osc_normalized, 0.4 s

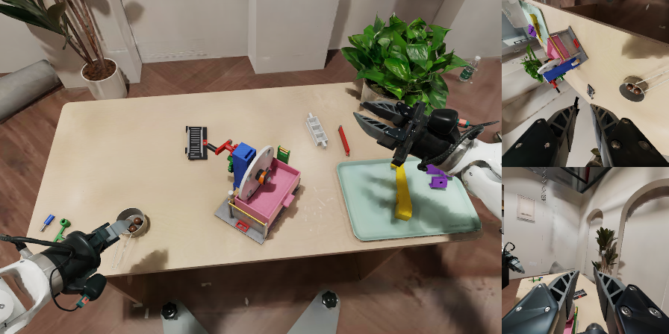R 492 -221 342, 50 86 10, 86 -51 8, 23. L 349 264 194, 70 -47 -53, -9 69 -72, 19. Camera 83 16 816, 53 -2 -85, -5 -100 0

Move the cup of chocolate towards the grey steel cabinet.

[0.000, 0.000, 0.000, 0.000, 0.000, 0.000, 0.42, -0.066, 0.206, -0.189, 0.196, -0.027, -0.061, 0.54]
